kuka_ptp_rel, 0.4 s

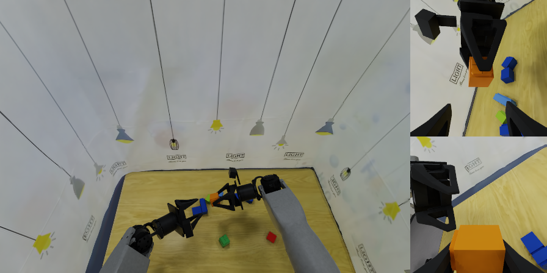R joints -4 -8 13 78 3 -30 85, 460 15 199, -15 96 -25, 79 -3 -61, 42. L joints -20 20 -10 -102 -32 -29 31, 425 83 214, 54 -81 -23, -68 -25 -69, 54. Torso joints -104. Base. Camera 157 60 931, 64 -1 -77, 0 -100 1

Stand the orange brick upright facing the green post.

R: PTP_REL {A1 -0.79, A2 -0.28, A3 1.80, A4 -1.54, A5 -2.63, A6 -3.03, A7 -0.97}
R: GRIP(0.0)
L: GRIP(54.8)
SET_base({forward 0.1, left 0.1, turn_left 0.05})
